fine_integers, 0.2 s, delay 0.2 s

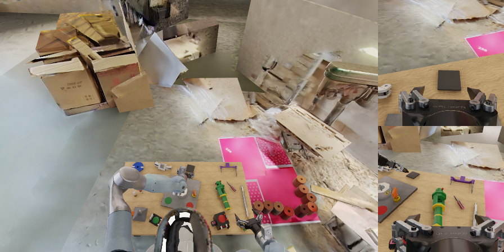R 305 -338 562, 80 19 -57, 24 -97 1, 104. L 640 -23 422, 69 -19 -70, -27 -96 0, 83. Camera -59 1 1676, 68 -3 -74, -1 -100 2
30540,-33839,56206,-26799,-3337,-13964,10360,63973,-2314,42243,27784,-3737,11646,8288

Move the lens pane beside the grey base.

30540,-33839,56206,-26799,-3337,-13964,10360,64795,-3418,41120,27791,-3713,11628,8215
